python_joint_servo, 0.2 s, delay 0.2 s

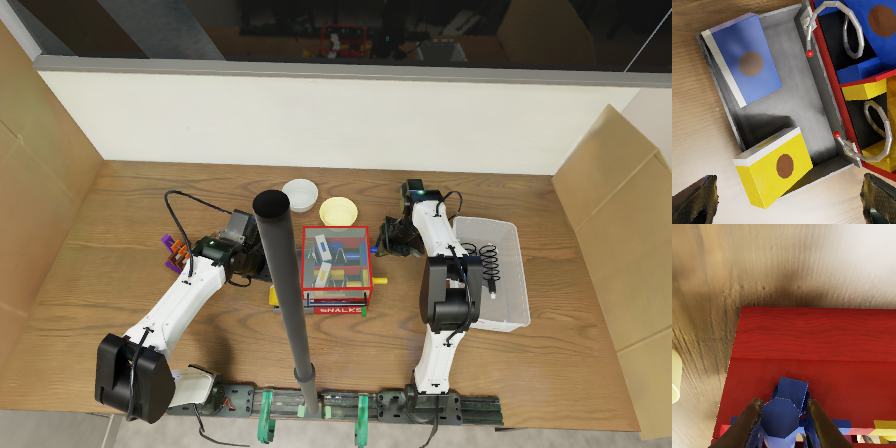R joints 4 113 93 -68 -26 90, 378 -155 116, -1 43 -90, -100 -5 -2, 21. L joints -18 77 62 -50 15 -6, 288 119 163, 31 -35 -89, -28 -92 26, 69. Camera -112 -36 1008, 54 0 -84, 3 -100 2
right.servo_j([0.064, 1.977, 1.627, -1.182, -0.447, 1.568])
right.gripper.move(0.021)
left.servo_j([-0.308, 1.347, 1.090, -0.874, 0.253, -0.101])
left.gripper.move(0.069)

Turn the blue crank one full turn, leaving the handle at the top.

right.servo_j([0.062, 1.957, 1.602, -1.188, -0.455, 1.565])
right.gripper.move(0.020)
left.gripper.move(0.070)
